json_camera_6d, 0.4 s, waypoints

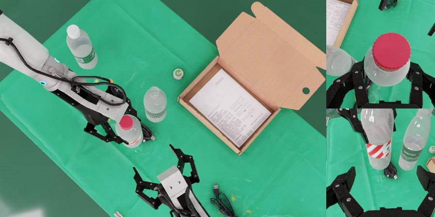R -27 117 990, -46 -58 67, 85 -51 14, 98. L -79 54 1001, 56 47 68, -45 86 -23, 60. Camera 1181, 0 -24 -97
{"right": {"position": [-0.027, 0.117, 0.990], "rotation": [-0.266, -0.635, -0.725, 0.846, -0.514, 0.140], "gripper": 0.098}, "left": {"position": [-0.079, 0.054, 1.001], "rotation": [0.694, 0.178, -0.698, -0.450, 0.864, -0.226], "gripper": 0.060}}

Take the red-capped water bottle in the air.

{"right": {"position": [-0.037, 0.112, 1.008], "rotation": [-0.280, -0.649, -0.708, 0.850, -0.510, 0.130], "gripper": 0.097}, "left": {"position": [-0.056, 0.070, 0.990], "rotation": [0.658, 0.219, -0.721, -0.507, 0.837, -0.208], "gripper": 0.019}}
